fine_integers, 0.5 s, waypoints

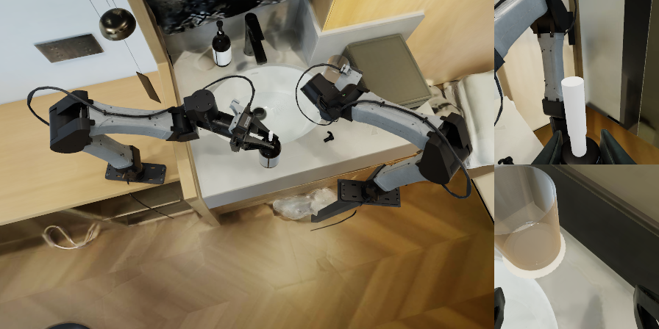R 287 -253 169, 73 -34 -60, -42 -91 1, 93. L 37 -34 312, -29 -95 5, -96 29 -4, 26. Camera -237 13 980, 30 1 -95, 8 -100 2
28673,-25257,16933,25896,-5600,12893,9292,3693,-3357,31228,9372,-13191,10308,2569

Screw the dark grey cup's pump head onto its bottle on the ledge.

20668,-25033,17849,29359,-11473,4566,9348,1532,-1048,30494,5861,-14964,6557,0
